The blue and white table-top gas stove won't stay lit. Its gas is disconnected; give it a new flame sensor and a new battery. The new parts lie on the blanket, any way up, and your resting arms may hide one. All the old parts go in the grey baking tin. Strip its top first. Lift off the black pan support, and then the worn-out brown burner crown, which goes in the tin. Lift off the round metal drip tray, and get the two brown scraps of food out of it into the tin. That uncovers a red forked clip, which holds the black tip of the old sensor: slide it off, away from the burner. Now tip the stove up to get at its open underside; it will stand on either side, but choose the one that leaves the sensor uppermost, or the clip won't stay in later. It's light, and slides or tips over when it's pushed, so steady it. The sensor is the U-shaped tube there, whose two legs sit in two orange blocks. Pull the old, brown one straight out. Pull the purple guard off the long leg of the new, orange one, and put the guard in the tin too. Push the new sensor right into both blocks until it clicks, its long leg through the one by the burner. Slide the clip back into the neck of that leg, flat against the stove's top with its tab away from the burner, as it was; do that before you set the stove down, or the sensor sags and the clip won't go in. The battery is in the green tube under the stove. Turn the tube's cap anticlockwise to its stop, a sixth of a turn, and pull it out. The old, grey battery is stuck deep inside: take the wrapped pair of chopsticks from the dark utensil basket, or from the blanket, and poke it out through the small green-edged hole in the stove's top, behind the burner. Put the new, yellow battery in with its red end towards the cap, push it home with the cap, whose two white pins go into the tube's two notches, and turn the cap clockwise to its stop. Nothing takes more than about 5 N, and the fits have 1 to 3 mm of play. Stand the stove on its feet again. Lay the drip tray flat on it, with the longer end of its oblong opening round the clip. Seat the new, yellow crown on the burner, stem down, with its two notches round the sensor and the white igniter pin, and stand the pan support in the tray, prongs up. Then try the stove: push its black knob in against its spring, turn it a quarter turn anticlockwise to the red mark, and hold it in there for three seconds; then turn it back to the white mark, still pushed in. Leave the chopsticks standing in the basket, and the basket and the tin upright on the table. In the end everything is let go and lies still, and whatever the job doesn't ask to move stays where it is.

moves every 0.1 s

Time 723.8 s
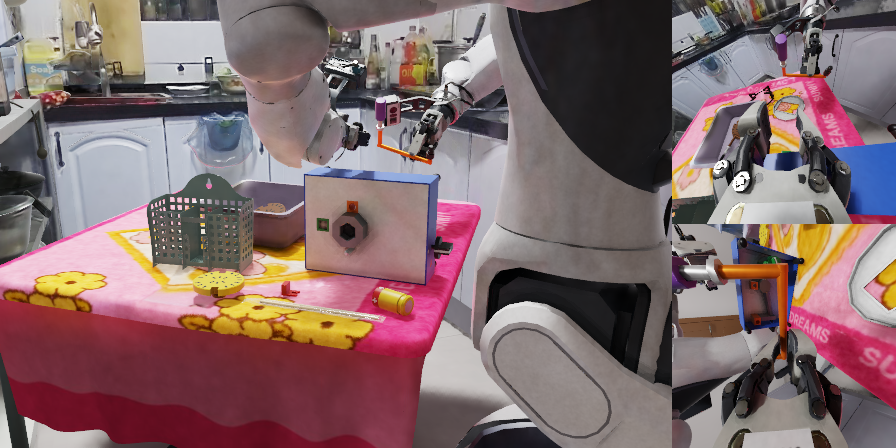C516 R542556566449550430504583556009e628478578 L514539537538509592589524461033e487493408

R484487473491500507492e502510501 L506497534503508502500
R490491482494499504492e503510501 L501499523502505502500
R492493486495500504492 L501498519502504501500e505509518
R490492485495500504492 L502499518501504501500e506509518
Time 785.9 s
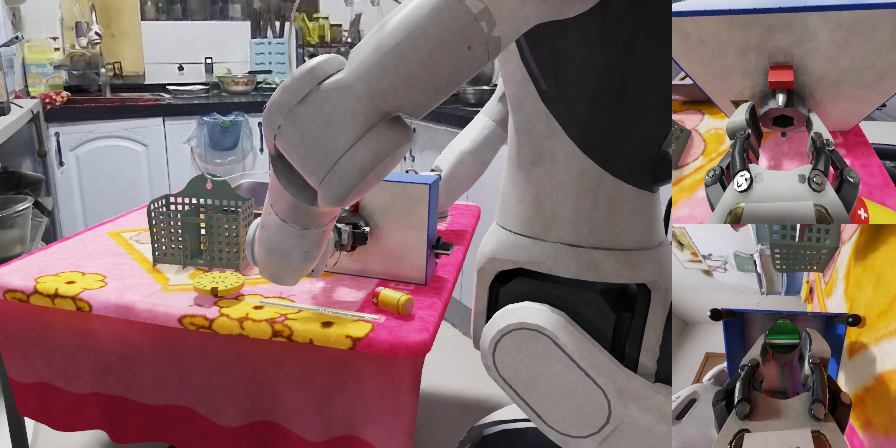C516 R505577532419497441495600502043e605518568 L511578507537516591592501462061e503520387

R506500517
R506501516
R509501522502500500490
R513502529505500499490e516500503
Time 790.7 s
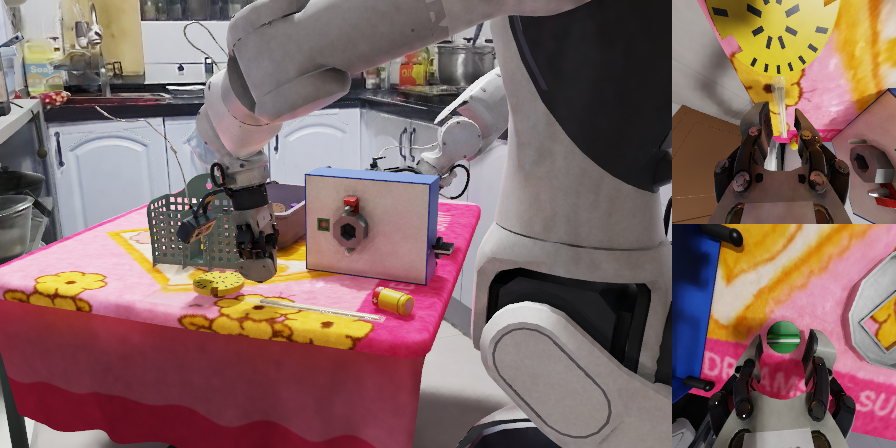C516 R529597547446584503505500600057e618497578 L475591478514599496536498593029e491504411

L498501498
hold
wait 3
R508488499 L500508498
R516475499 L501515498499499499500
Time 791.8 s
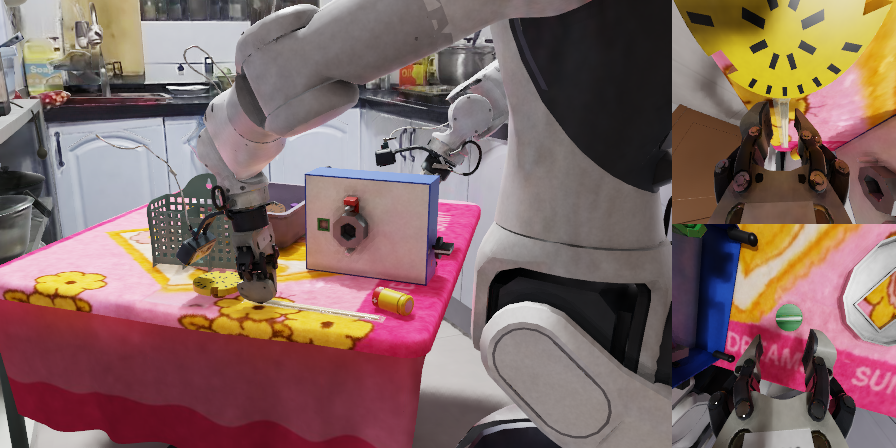C516 R535586545448585493506512599057e629492578 L475600477515599495535499594022e493507413

R489488497483504501500 L502505500500500499472e499496504
R500500500500500500500 L500500500500500500484
R500500500500500500500 L500500500500500500492
R499498490494500500500 L501500501501500499492
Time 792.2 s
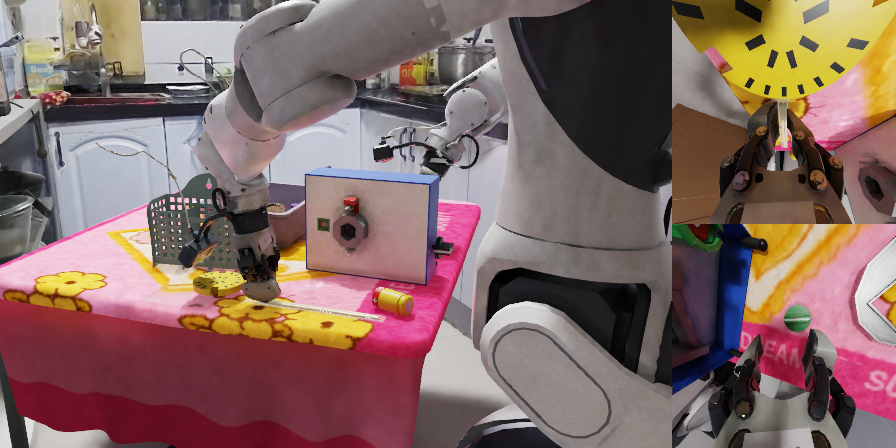C516 R534585544448584486508521597057e630492578 L476600477516599496534498594009e492506414

R495497502 L501501500500500500492
hold
hold
R499498500
R499498500
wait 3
R495495498492501500500 L500500500500500500514
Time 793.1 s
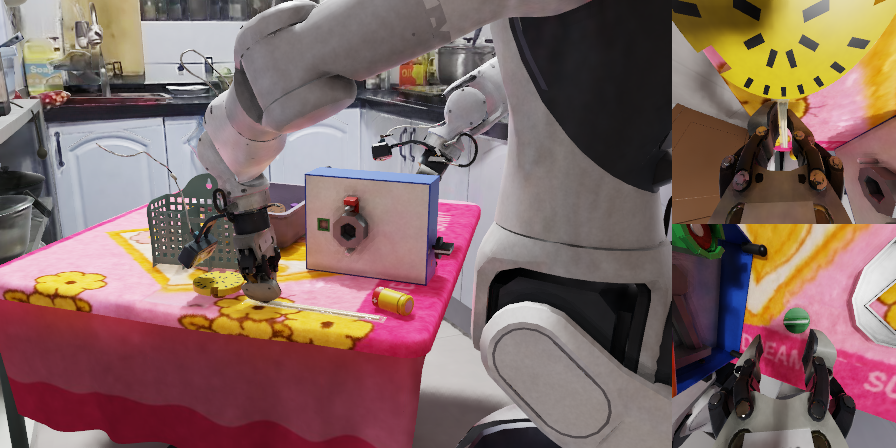C516 R533584543447583484509524597057e630492578 L476600477516599495534499594010e492506414

R491492496484503500500 L500500500500500500509
R489491500482504500500 L500500500500500500506
R490491499482504500500
R489492499482504500500
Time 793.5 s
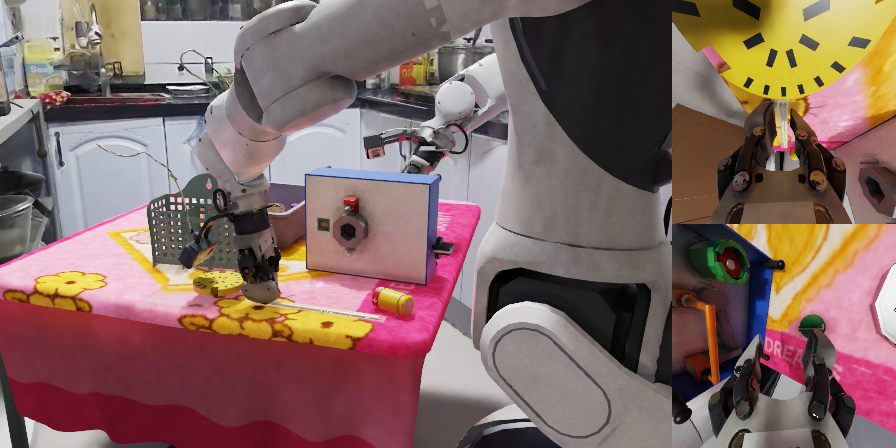C516 R529580541446576464513550586057e630493578 L476600477516599495534499594017e492506414

R489493498482504500500 L500500501
R488495498483504500500 L500501501
R488497497482504500500
R488498496482504499500 L500501500e498494503
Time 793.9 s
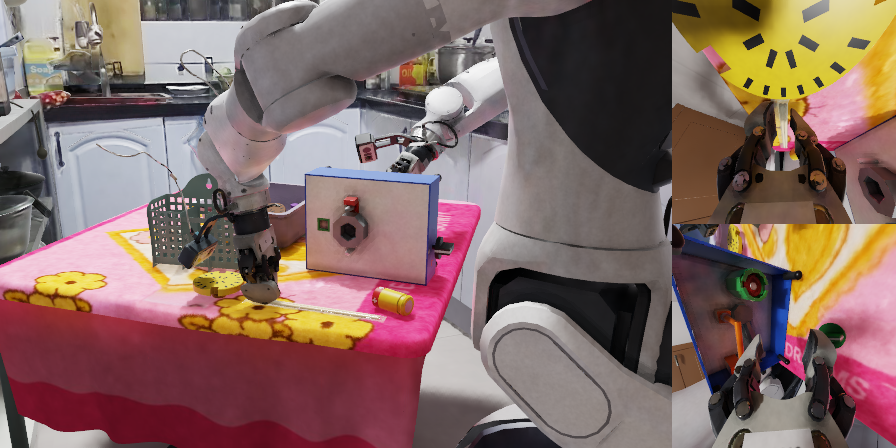C516 R524577540443564448518571568057e626495578 L476600477516599496534498594017e492506414

R489500497482504499500 L500502500500501501500e497494503
R488500496482503500500 L499502498
R487503496482503500500 L499502498
R487503495482504500500 L499502498499500500483
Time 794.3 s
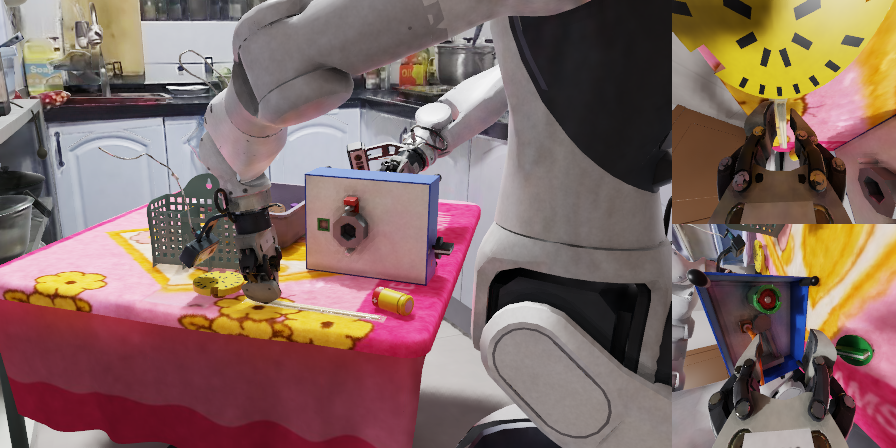C516 R518575538439547436520587544057e620500577 L476600477516599496535499594013e492505414

R488503495482504499500 L499502498499500500483
R488503495482503499500 L500501500500500500492
R486503495482503500500 L500501500500500500492
R488504495484503499500 L500501500500500500492
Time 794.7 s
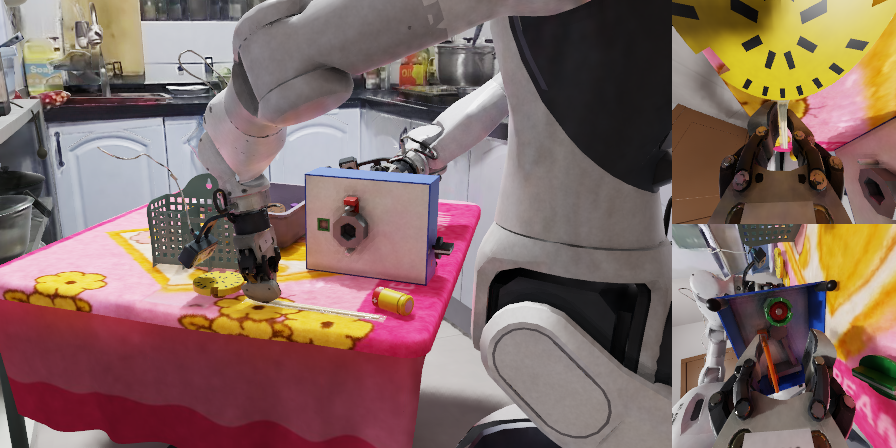C516 R513575536436528428522596518057e613507575 L476601477516599495535499594009e492505414

R491504496487503499500
R492502497489502500500
R495502498494501500500
R495502498495501500500
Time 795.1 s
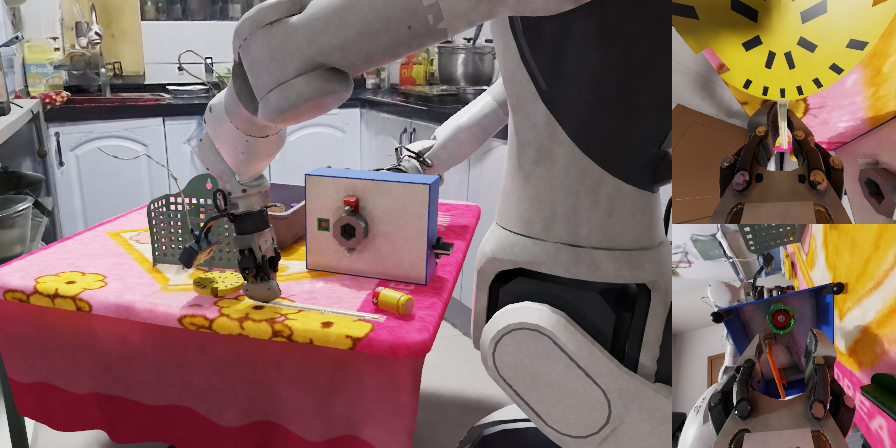C516 R510576535434519427523597504057e610512572 L476601477516599495534499594009e492505414

R494500497492502500500
R494501496491502500500 Le498495502
R495502496492501500500 Le498495502
R496502497494501500500 L500501498
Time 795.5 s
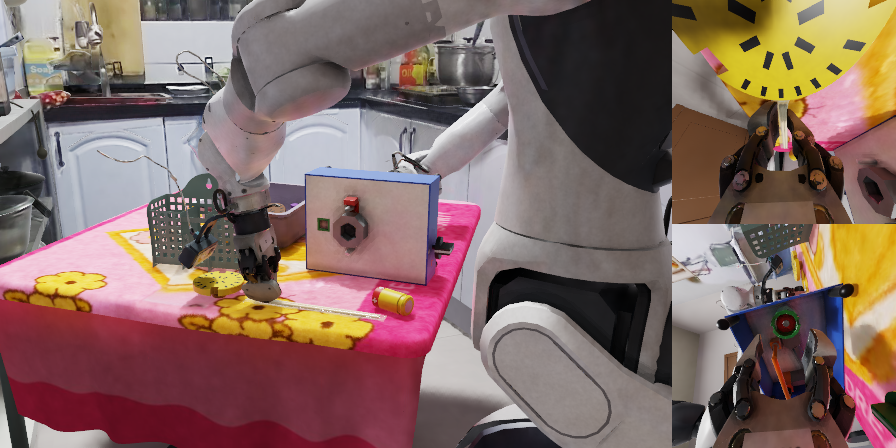C516 R508576534432510427523597492057e607516570 L476601478516599496534499594009e491504415

R498501499
hold
hold
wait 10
R495503493501501500500 L500491499
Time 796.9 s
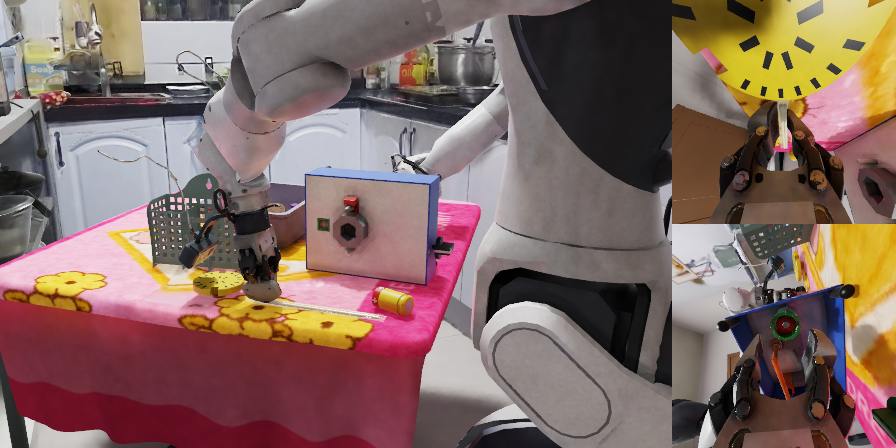C516 R507576534431509428522597491057e606517569 L476600477516599495534499594009e491503414

R490505487501502500500 L500481499
R489504481 L500469497500498500492
R488504482 L501464495501495500492
R493503490500500500460 L504469487502489500492
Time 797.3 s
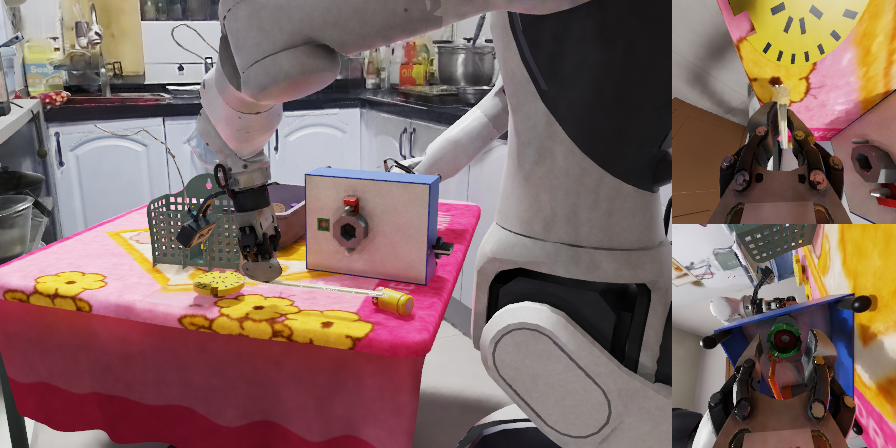C516 R502577528431509429522597491053e603518568 L477590475516599496528499596009e488497408

R499503497500500499460 L507476480502483500492
R501502501500500499460 L509482475502481500492
R501501501500500499460 L504483470500482501492
R501501501500500500460 L502484468500480501492e497454472
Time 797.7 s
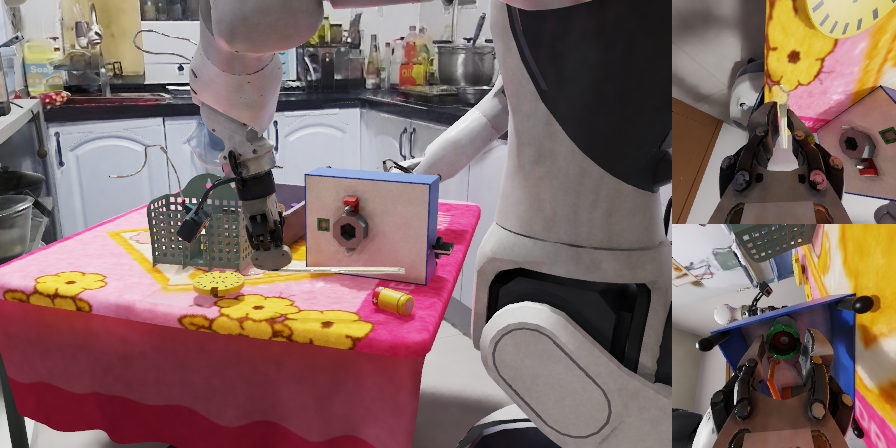C516 R502577527431509428522597490049e603519567 L480583467518598504502495600009e486485397

L500487469500479502492e502468468
L499491475502481502492
L499494480504482501492
L499496485505482501492
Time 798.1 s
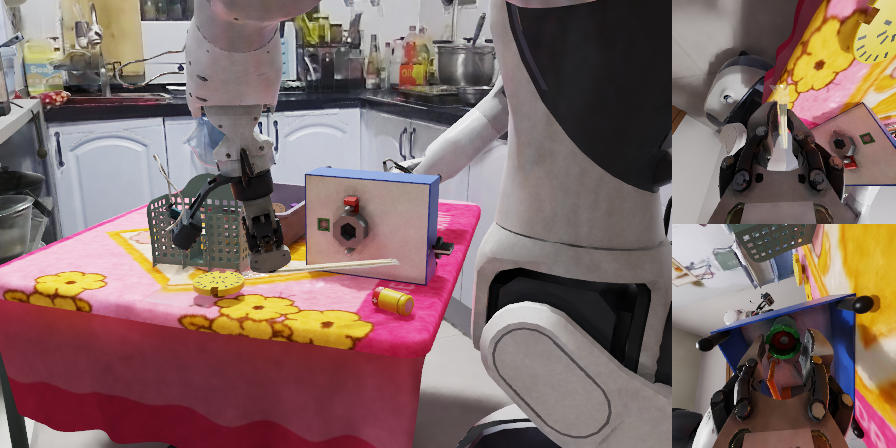C516 R502577527431508429522597490049e603519567 L479580457513598512473492596009e489479383

L499497488505482501492e509494475
L499497492505482501492e508491481
L496498492503482502492
L498498497503482502492
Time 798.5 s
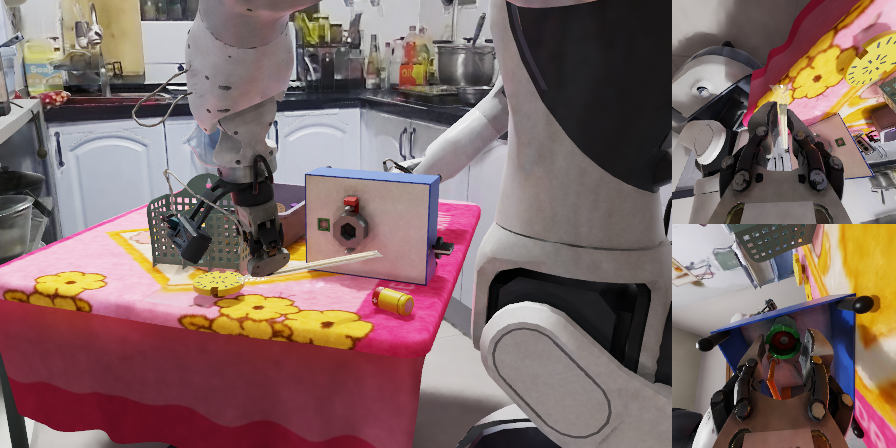C516 R502577527431508428522597490049e603519567 L477580454505598520448485584009e492477375

L499498501503482503492
L500497505503482503492
L500498507503482502492
L500498509503482503492
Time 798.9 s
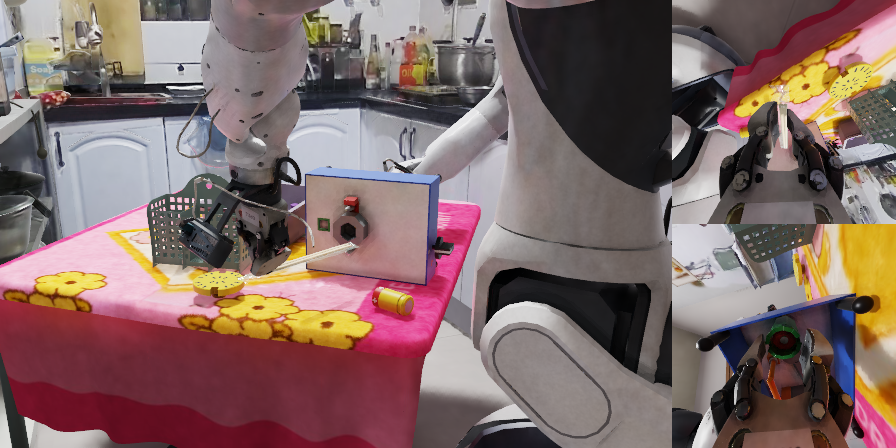C516 R502577527431508428522597490049e603519567 L476579455495597524427480565009e493478372

L499498509503482503492
L501498509503482502492
L500498509503482503492
L504498513502489502492
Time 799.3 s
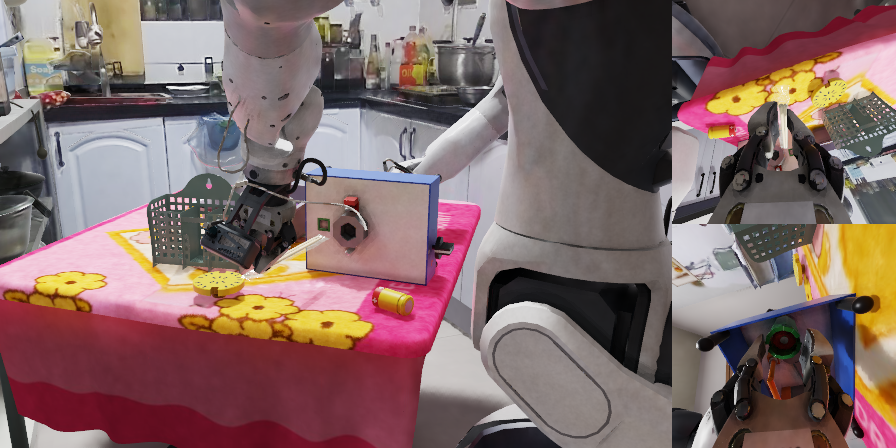C516 R502577527431508428522597490049e603519567 L475579458484596524413474543009e493480372

L506498514501496500492
L505498513501498500492
L503499510
L503499509501499500492
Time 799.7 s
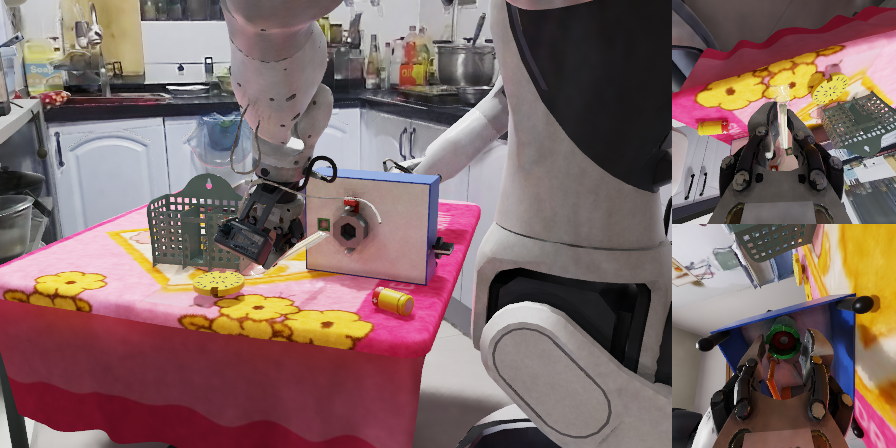C516 R502577527431508428522597490049e603519567 L477579462483595524412474540009e492481376

L502498509501498500492
L502498508
L502498508501499501492
L500499506
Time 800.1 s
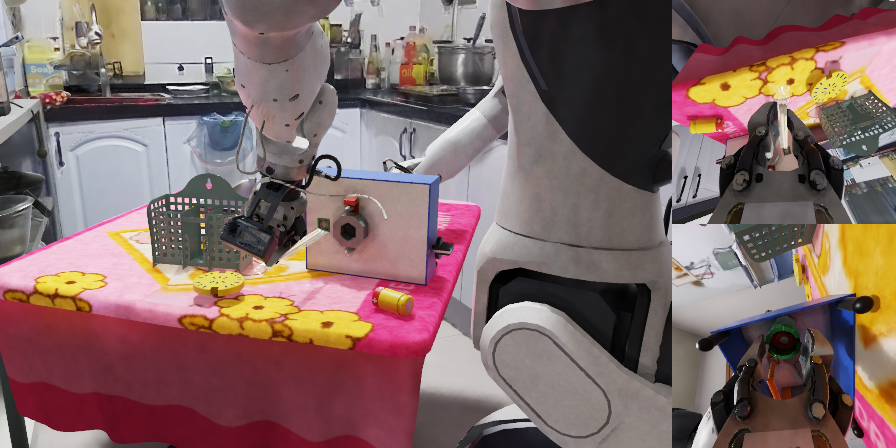C516 R502577527431508428522597490049e603519567 L477579465481595524411473537009e491481378

L501499504
L500499503
L500498502
L500498502
L500498502
L500498502
L500498502
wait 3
L499499503
L498498506500501499492
